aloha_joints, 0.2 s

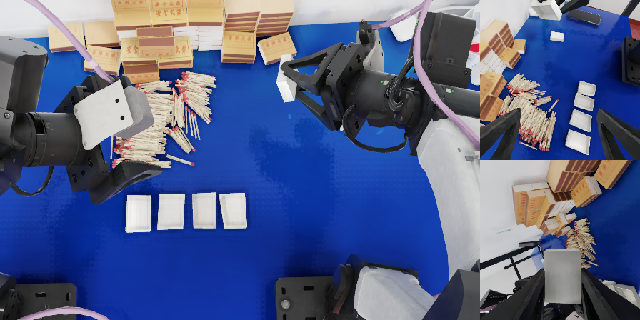R joints -11 72 39 -32 -51 40, 274 -148 157, 41 71 -57, -40 -42 -82, 34. L joints -18 60 33 -28 45 37, 195 43 157, 17 -79 -59, -95 -29 12, 79. Camera -2 0 852, 24 -10 -97, -3 -99 10
[-0.312, 1.051, 0.570, -0.489, 0.778, 0.646, 0.88, -0.184, 1.250, 0.689, -0.560, -0.885, 0.690, 0.38]

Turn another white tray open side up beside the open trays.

[-0.227, 1.080, 0.414, 0.148, 1.103, 0.205, 0.90, -0.005, 1.112, 0.499, 0.010, -1.163, 1.179, 0.31]
